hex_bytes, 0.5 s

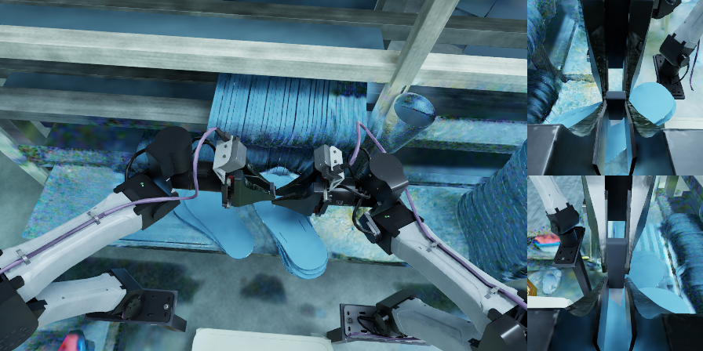R 46 581 286, -100 -1 5, 5 2 100, 17. L 26 559 287, 100 7 -5, -5 -3 -100, 16. Camera 858, 2 87 50, 100 -3 0

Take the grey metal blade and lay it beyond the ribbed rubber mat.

8037E9806800800800FFF7FB8118057F47F47EFFFF
